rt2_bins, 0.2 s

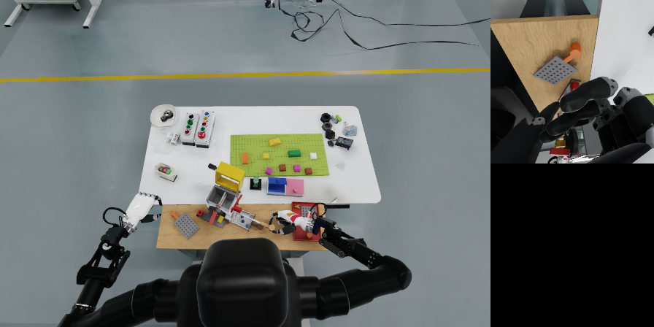R 263 -138 83, -37 89 -25, 93 38 -5, 24, tips -71 111 181, -80 165 200, -69 120 145, -87 120 134, -108 124 126. L 327 331 155, 8 -56 -83, 99 -3 11, 33, tips -1 139 171, 4 196 183, 17 143 132, 32 153 122, 53 161 116. Camera 17 -17 1193, 45 -1 -89, -1 -100 0

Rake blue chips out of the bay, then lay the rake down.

0 129 127 128 128 128 128 240 128 128 128 128 128 128 128 128 128 128 128 128 128 128 128 128 128 128 128 128 128 153 128 128 128 128 128 128 128 128 128 128 128 128 128 128 128
